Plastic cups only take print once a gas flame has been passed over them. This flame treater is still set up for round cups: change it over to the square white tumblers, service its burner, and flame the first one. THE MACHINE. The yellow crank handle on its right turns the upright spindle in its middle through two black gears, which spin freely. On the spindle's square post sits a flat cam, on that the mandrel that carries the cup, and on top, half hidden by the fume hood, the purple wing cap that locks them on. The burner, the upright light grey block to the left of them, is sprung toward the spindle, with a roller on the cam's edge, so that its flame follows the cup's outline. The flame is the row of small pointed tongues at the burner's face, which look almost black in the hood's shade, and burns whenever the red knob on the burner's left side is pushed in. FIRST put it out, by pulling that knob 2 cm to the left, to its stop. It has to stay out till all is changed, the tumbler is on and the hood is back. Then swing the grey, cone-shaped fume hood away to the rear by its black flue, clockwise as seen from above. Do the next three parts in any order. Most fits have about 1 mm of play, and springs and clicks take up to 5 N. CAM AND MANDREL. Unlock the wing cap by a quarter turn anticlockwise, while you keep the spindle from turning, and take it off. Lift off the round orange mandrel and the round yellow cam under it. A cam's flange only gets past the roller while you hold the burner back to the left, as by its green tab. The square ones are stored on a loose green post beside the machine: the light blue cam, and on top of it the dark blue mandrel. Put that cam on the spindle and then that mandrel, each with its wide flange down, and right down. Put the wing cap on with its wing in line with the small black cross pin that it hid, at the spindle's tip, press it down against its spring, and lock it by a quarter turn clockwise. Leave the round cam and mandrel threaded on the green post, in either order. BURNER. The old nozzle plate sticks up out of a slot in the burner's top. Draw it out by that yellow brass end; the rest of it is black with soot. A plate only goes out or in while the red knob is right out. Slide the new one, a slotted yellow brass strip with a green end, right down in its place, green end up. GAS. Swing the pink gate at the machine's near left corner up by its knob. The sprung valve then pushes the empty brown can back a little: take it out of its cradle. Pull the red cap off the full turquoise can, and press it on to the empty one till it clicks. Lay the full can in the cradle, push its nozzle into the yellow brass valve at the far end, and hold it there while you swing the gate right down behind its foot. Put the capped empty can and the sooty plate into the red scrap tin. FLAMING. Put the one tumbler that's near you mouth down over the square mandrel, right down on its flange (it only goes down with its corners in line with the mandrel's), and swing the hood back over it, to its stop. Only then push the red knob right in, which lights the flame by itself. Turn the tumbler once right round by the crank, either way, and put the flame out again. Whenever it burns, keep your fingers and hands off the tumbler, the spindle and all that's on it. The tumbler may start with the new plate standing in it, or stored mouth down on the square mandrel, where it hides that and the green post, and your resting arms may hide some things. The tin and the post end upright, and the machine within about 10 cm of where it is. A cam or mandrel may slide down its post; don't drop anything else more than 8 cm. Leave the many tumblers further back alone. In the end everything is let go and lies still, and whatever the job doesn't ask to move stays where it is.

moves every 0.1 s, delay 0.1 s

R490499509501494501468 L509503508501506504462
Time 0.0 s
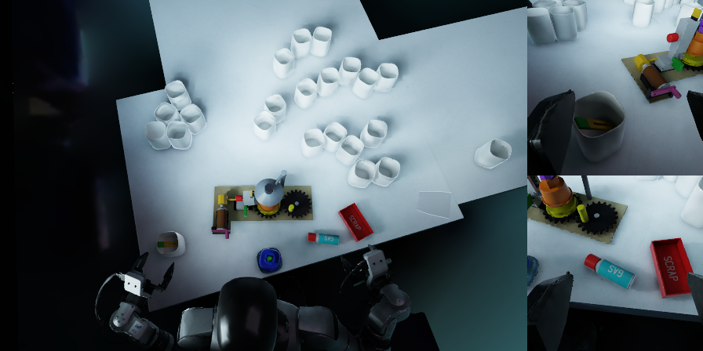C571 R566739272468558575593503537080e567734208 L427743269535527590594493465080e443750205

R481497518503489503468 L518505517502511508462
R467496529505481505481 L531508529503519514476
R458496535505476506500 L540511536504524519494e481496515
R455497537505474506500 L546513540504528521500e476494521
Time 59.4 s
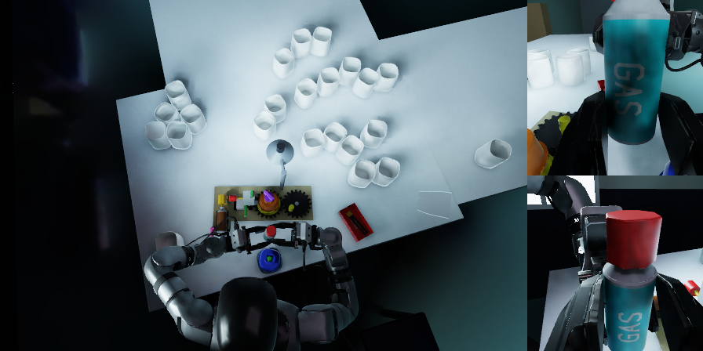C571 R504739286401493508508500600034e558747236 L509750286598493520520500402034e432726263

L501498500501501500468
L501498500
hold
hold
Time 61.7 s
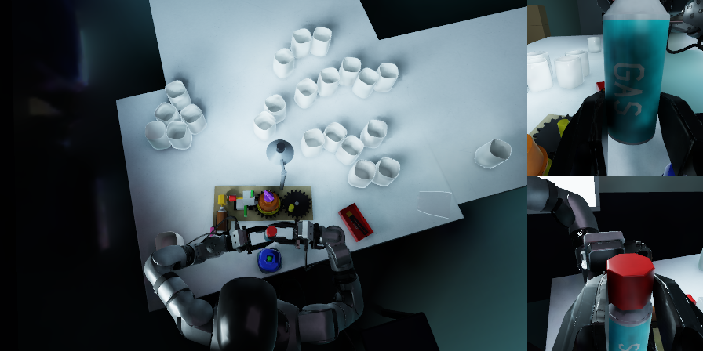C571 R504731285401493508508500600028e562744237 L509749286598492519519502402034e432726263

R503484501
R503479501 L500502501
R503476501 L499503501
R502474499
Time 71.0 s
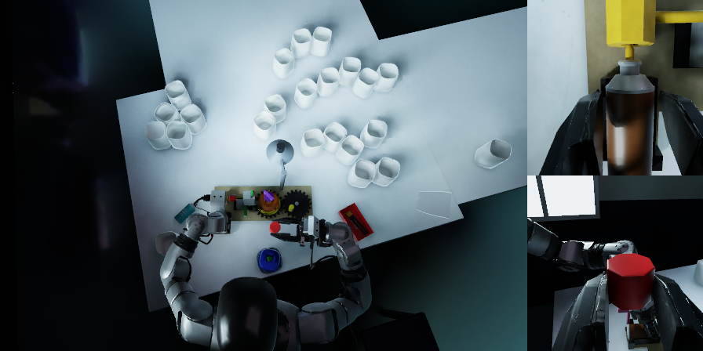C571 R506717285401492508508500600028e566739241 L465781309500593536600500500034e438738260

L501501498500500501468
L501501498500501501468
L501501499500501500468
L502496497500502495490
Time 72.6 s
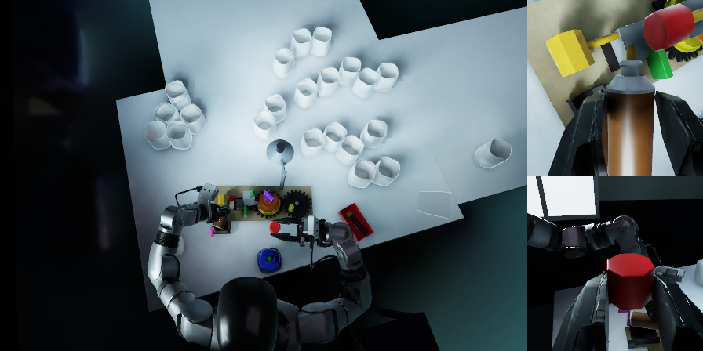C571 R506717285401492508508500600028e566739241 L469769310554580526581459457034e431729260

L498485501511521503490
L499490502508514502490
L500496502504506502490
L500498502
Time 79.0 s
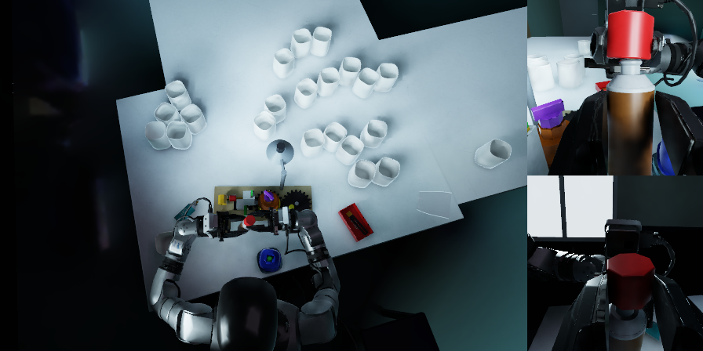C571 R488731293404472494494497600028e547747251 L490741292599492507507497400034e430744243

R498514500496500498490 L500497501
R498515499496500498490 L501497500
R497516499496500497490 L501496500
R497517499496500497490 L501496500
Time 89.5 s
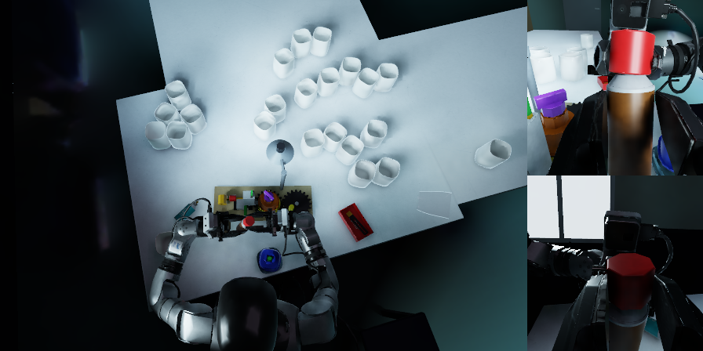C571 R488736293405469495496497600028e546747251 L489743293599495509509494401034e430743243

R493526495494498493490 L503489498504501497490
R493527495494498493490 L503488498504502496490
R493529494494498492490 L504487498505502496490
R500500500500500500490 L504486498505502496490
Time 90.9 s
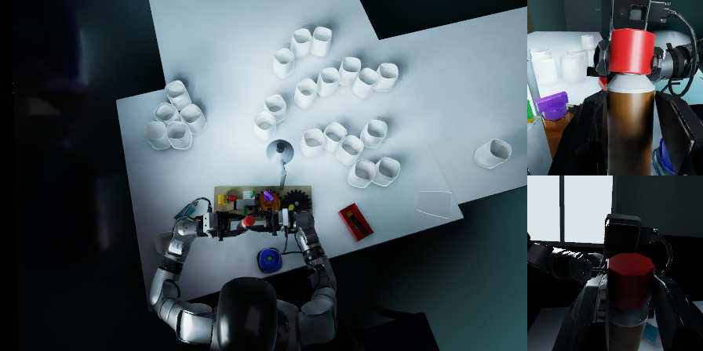C571 R488735293406467494496494600028e546747251 L489742293599494509509496400034e430743243

R502490497494499494490 L502493497502502498490
R503487497493500495490 L501498498
R504485498494500496490 L499502499
R505482499495500497490 L498506500
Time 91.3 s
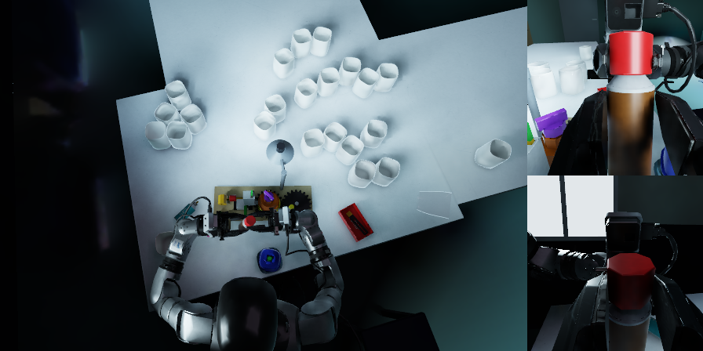C571 R489731292403475494493501600028e550745251 L491738292599489506506501400034e431744244

R504485500 L498508501497499503490
R503490501 L498508502497498503490
R500498500 L499506503498498502490
L499503502
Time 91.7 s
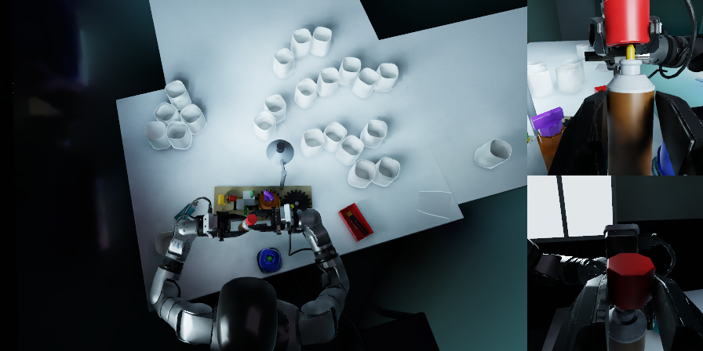C571 R490727292403475495494503600028e553744251 L490739292599491506506499400034e430743244

L500502502
hold
hold
hold
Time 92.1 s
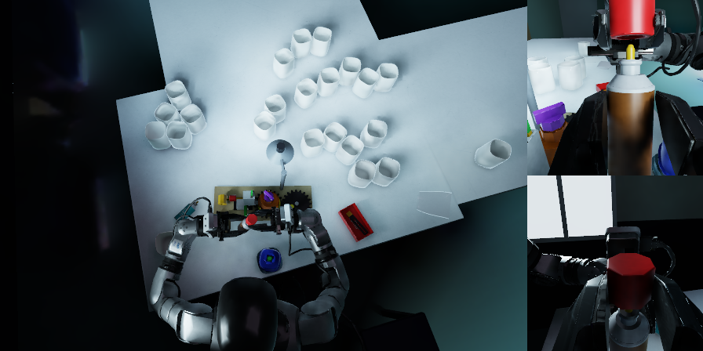C571 R490727292403475495494503600028e553744251 L490740292599492507507499400034e430743244

hold
R499501500500500498490
R498503500
R497505500500500497490
R497506500500500496490
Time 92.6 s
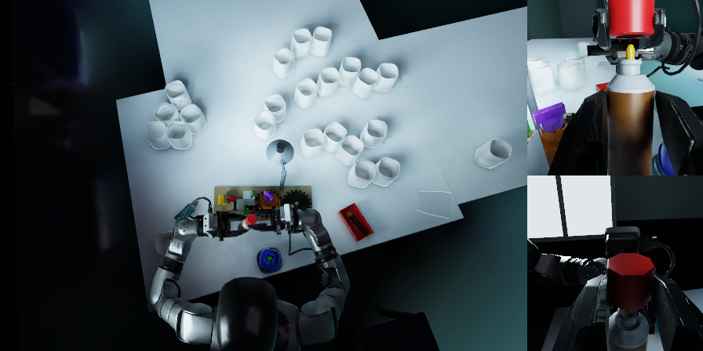C571 R490727293403476495494503600028e553744251 L490740292599491507507499400034e430743244

R496507499500500496490
R495507499500499496490
R495507499500499496490
R496507499499500496490
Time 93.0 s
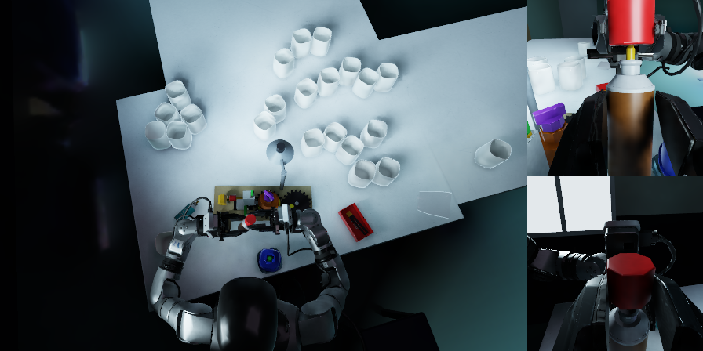C571 R489729292402479495494503600028e553744252 L490740292599491507507499400034e430743244

R497508500499500497490
R497508499
R498509499
R498509500
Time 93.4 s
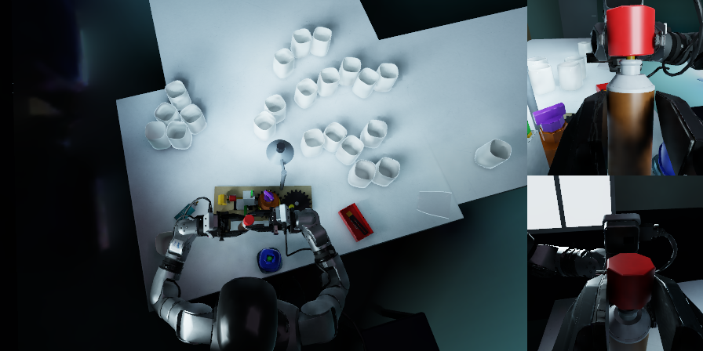C571 R488730293402482495495503600028e553744252 L490740292599491507507499400034e430743244

R499507499
R499506499
R499505499
R499505499
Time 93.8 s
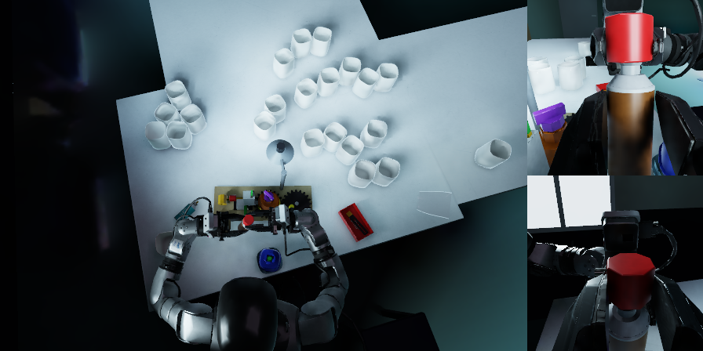C571 R488731293402482495495503600028e552744252 L490740292599491507507499400034e430743244

R499505499
R500505499
R500504499
R499504499
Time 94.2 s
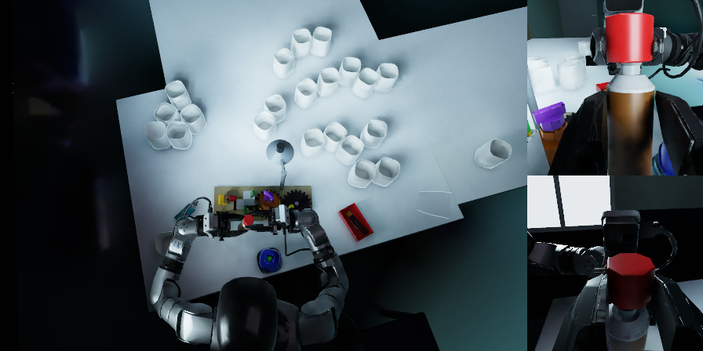C571 R488731293402481495495503600028e552744252 L490740292599492507507498400034e430743244

R499503499
R500502499
R500502499
R500502499
R501501499501500500490 L500498500
R502500498502501501490 L500498500
R501503499 L500498500
R500505500 L500498500
R500506501 L500497500
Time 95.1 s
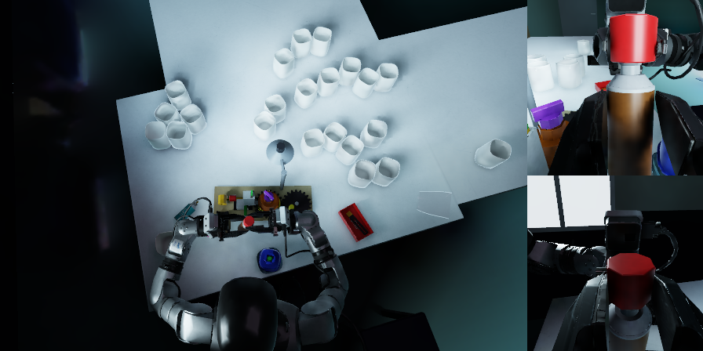C571 R488732292402480496495501600028e552745251 L490741292599492507507498400034e430743243

R500508501 L500497500
R499509501 L500497500
R499510501 L500497500
R499511501 L500497500
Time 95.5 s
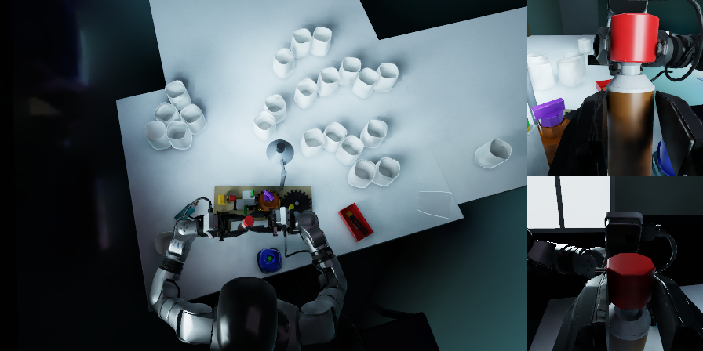C571 R488732292402478495496499600028e551745251 L490741292599493507507497400034e430743243

R499513501 L500497499
R499514501497500498490 L501497500
R499514501497500497490 L501497500
R499515501496501497490 L501497500
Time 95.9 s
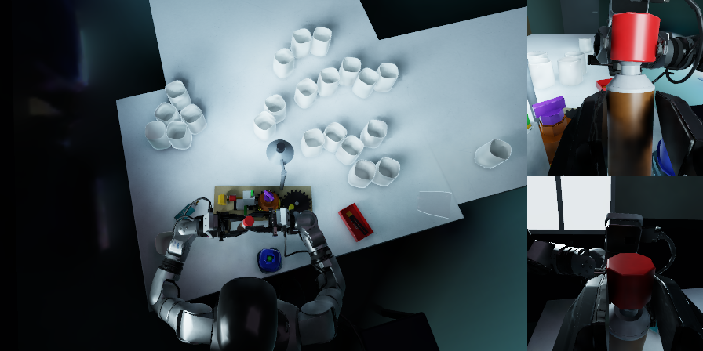C571 R488732292403476495496497600028e550746251 L490742292599493508508496400034e430743243

R498516500496500496490 L501496500
R498517500496500496490 L501496499
R498519500496500496490 L501496499
R497521500495500495490 L501496499
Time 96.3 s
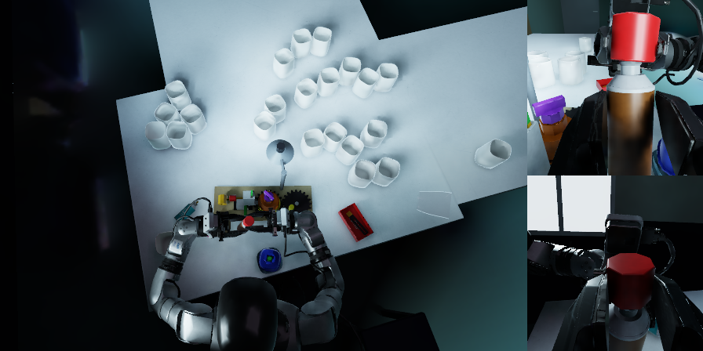C571 R488732292403475495496495600028e549746251 L490742292599493508508496400034e430743243

R497522500495500495490 L501496500
R497522500495500494490 L501495499
R498521499495500494490 L501495499502501498490
R498519499494500494490 L501494499502501498490
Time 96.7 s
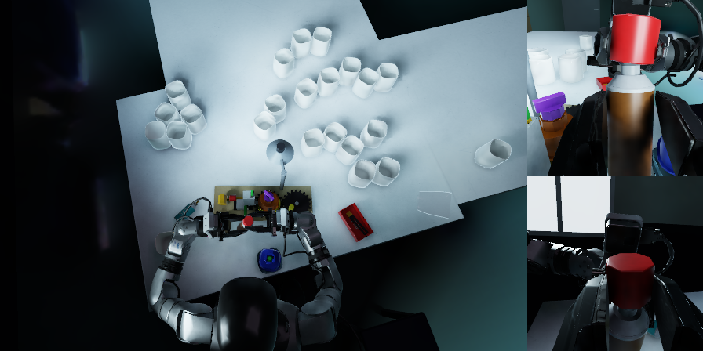C571 R487734293403474495497494600028e548746251 L489743293599494509508495400034e430743243

R498519499494500494490 L502493499503501498490
R498519499494499494490 L502493499503501498490
R498519499494499494490 L502493499503501498490
R498518499494500494490 L502493499503501498490
R498518499494500494490 L502493499503501497490
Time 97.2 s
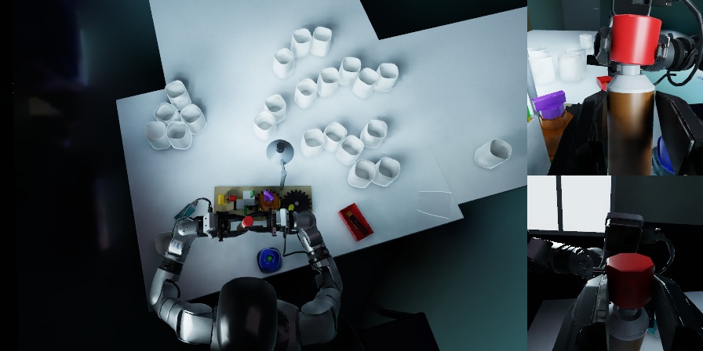C571 R487734293403474495496494600028e548746251 L489743293599495509508495400034e430743243

R498518499494500494490 L502492499503501497490
R500511498494499494490 L501493499503501498490
R502502498494499494490 L501493499503501498490
R503495499494499495490 L501493499503501498490
R504489500495500497490 L501494499
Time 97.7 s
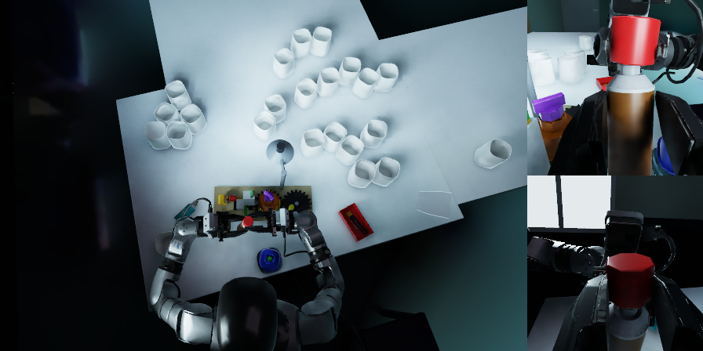C571 R488733292403478495495497600027e550746251 L490741292599493507507497400034e430744243

R505490502496501503490 L500497500
R505492502497501509490
R505496504498501508490 L499504501
R504500503499501503490 L499506501497499502490
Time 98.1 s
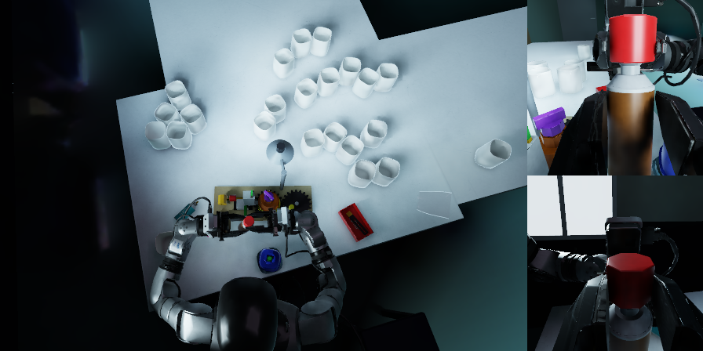C571 R488730292404472494494500600028e550745251 L490739292599490506506500400034e430743244

R503501503 L499506501497499502490
R502498502 L500508500497500502490
R502497502 L499509500497500502490
R502497502 L499509500497500502490
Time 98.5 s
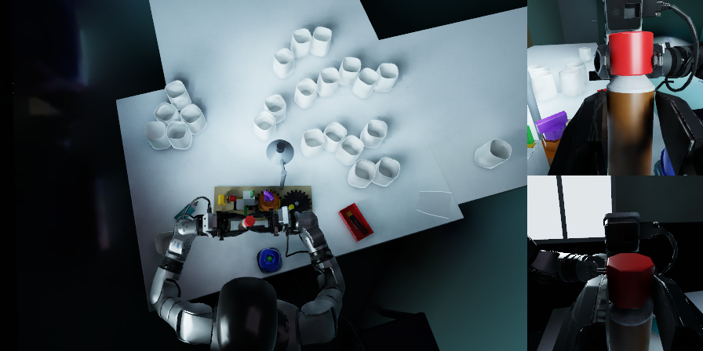C571 R488731292404473495494502600028e550746250 L490738292599489507507501400034e430743244

R501496502 L499508500498500502490
R501496501 L499506500
R501496501 L500505500
R501497501
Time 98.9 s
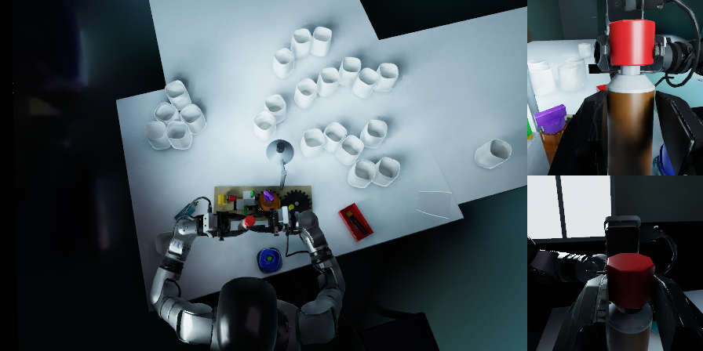C571 R489731292404473495495502600028e550746250 L490740292599491507507499400034e431744244

R501497501
R500498501
hold
hold
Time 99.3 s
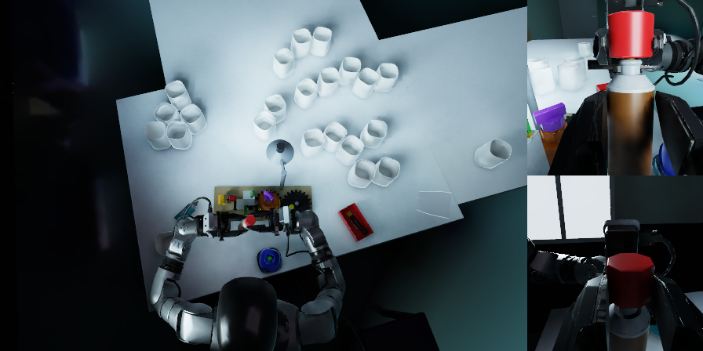C571 R489730293404473496495501600028e550746250 L490740292599491507507499400034e431744244

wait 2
R500502500
R500504500
R500507500
R499509500
R499509500
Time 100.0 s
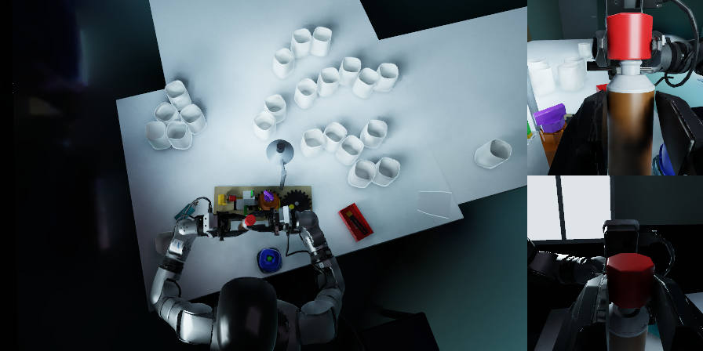C571 R489731293404472496495501600028e550746251 L490740292599491507507499400034e431744244

R499509499
R499510500
R499511500
R499512500
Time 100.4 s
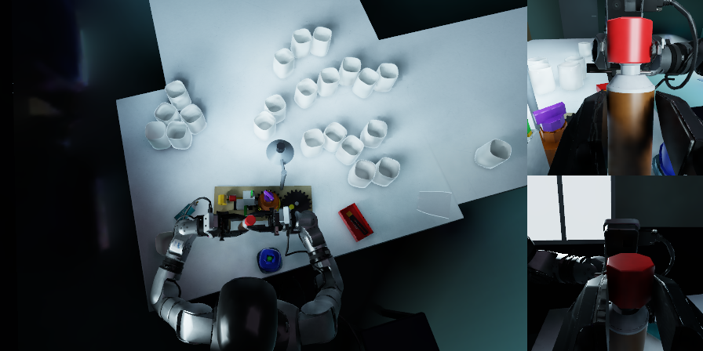C571 R489732293405470495495499600028e549746251 L490740292599491507507499400034e431744244

R499513500 L500498500
R499512500498500498490 L500497500
R498513500497500497490 L500497500
R499511500 L500497499
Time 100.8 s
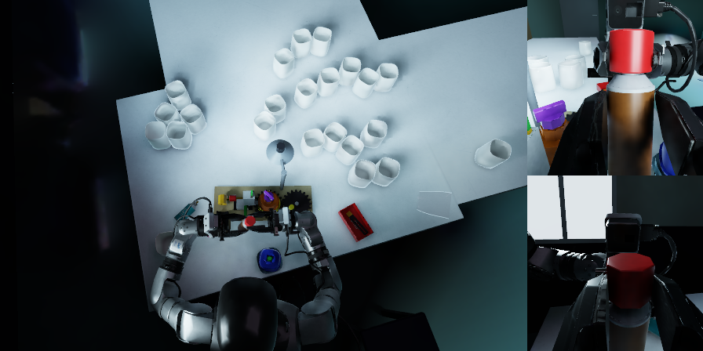C571 R489734293405471494494500600028e548747251 L490741293599491507507498400034e431744244

R499512500 L499498499
R499513500 L500498499
R499514500497501498490 L500498499
R499516501497501497490 L500497500
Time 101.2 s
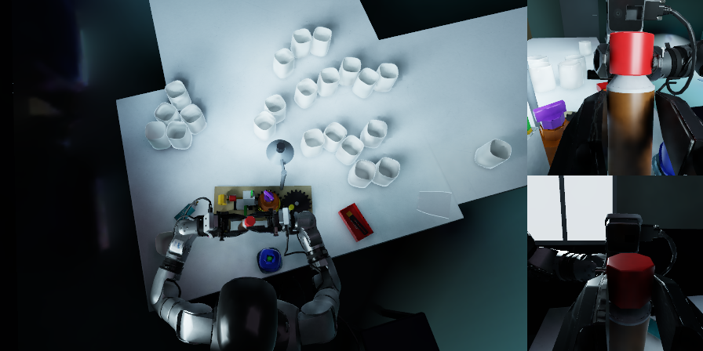C571 R489734293405469494494498600028e547747251 L490741292599492507507498400034e431744244

R499515501497501496490 L500497500
R499515500496500496490 L500498499
R499514500496500496490 L500497500
R499514500496500496490 L500497500
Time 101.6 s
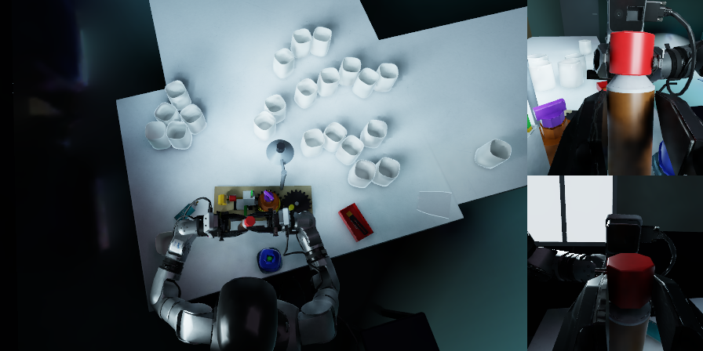C571 R488734293405468494495497600028e546747251 L490741292599492508507498400034e431744243

R499514500496501495490 L500497500
R500514500496501495490 L500497500
R499514500496501495490 L500498500
R500515501495501495490
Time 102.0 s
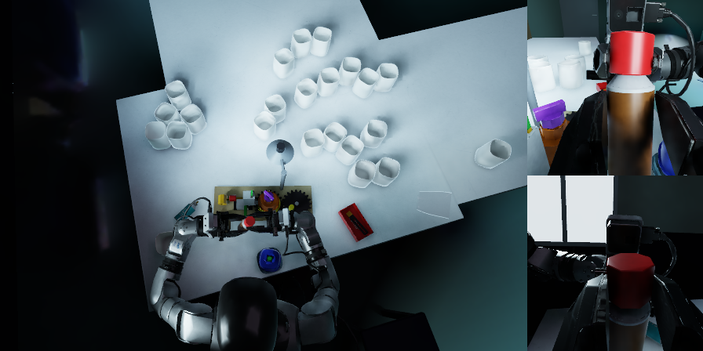C571 R488734292406468494494496600028e546747251 L490741292599492507507498400034e431744243

R500515501495501495490
R500511500495501495490
R500506500495501495490
R500502499495501496490
R500499499495500497490
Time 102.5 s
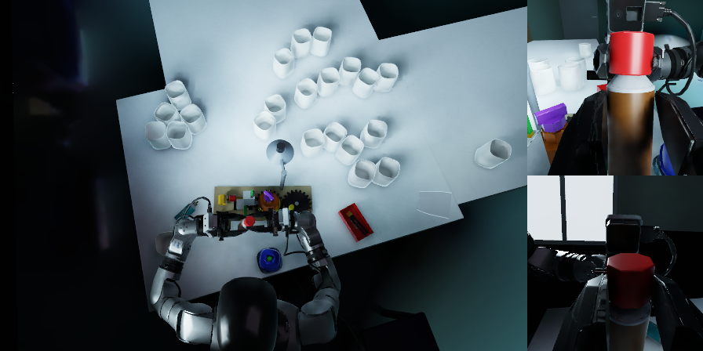C571 R488733292405469494495497600028e547747251 L490740292599490507507499400034e431744244

R500502499496500497528 L500503500
R500504499497500498528 L500505500498499502490
R500504499498500499522 L500506501497499502490
R499503498 L500508501497499503490
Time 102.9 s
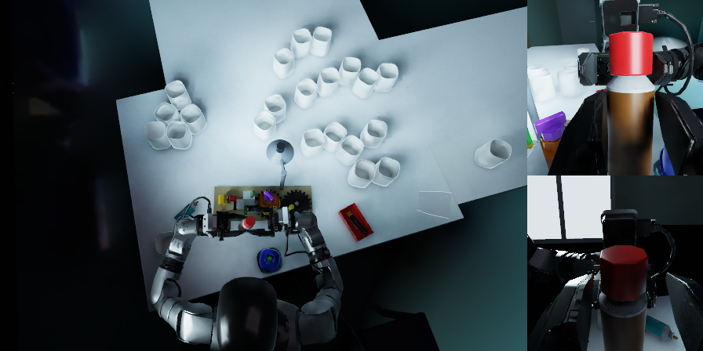C571 R488732293404472495495500600053e549746250 L490738292599489506506501400034e431744244

R499503499 L499507501497499503490
R499503499 L499506501498499502490
R499503499 L500504501
R505505499
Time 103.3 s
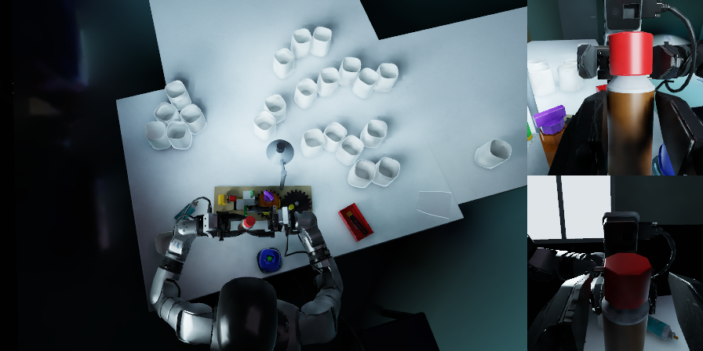C571 R488733293404472495495501600053e549746250 L490739292599491507507499400034e430743244

R511506499
R516506501
R518504502
R516503502
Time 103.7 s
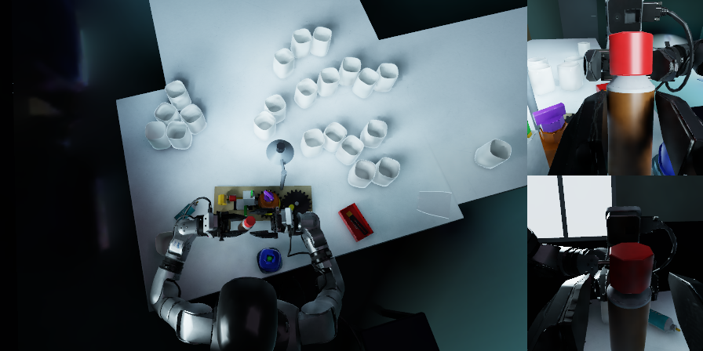C571 R491735292404472495494502600053e550746250 L490740292599491507507499400034e431744244

R512507502
R509511502
R508515502
R507516502
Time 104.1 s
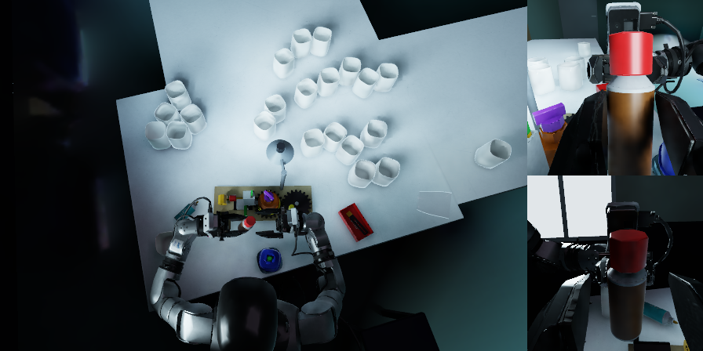C571 R495738292404471495494502600053e550746249 L490740292599491507507499400034e431744244

R505514501e502498502
R502515501e501498503
R499514500
R497515501
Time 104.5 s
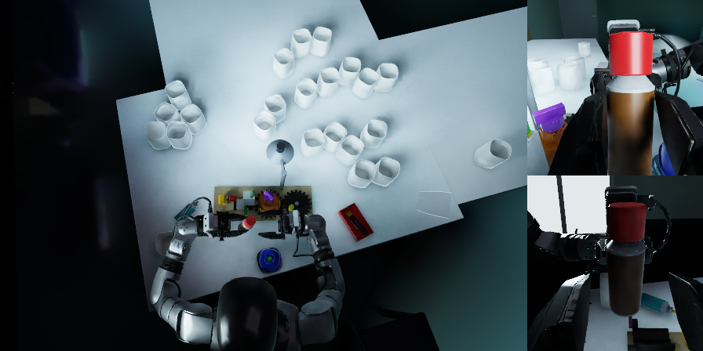C571 R496744293404472496495502600053e549746250 L490740292599491507507499400034e431744244

R497515501
R497515501
R497513500
R494509500
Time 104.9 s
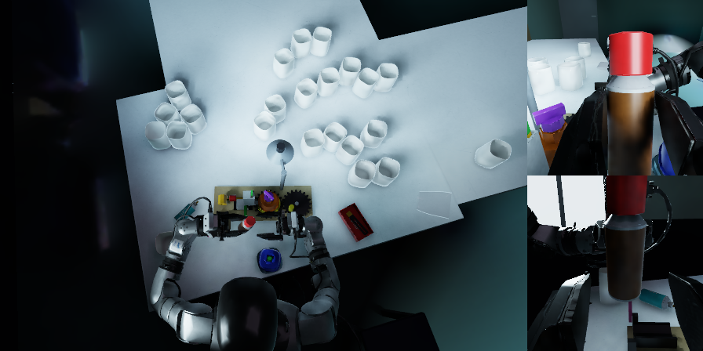C571 R495748293404471496495502600053e546747251 L490740292599491507507499400034e431744244

R492506500
R490504500
R490503500e500497504
R490503500e501497505
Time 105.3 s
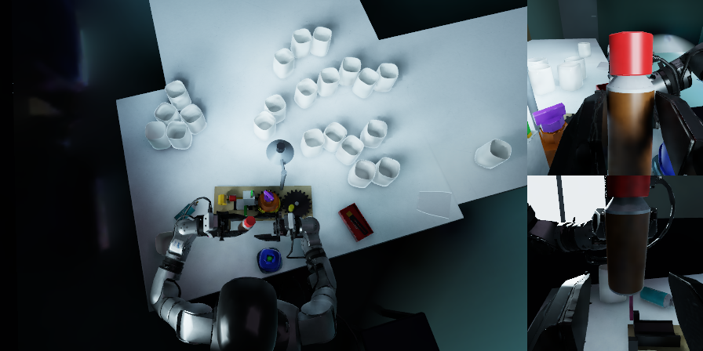C571 R493750292404471496495502600053e544747252 L490740292599491507507499400034e431744244

R492502501
R493502500
R494500501
R494498501
